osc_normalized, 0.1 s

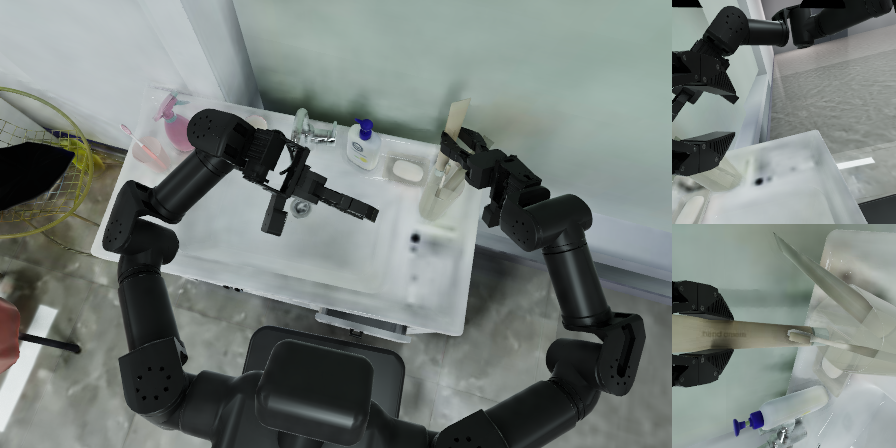R 664 -195 229, 72 46 -52, -49 87 9, 36. L 404 -30 315, -5 -87 -49, 26 47 -85, 48. Camera 149 -21 1158, 25 6 -97, 21 -98 0

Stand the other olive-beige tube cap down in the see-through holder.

[-0.020, -0.005, -0.076, -0.008, 0.032, -0.065, 1.00, 0.000, 0.000, 0.000, 0.000, 0.000, 0.000, 0.12]
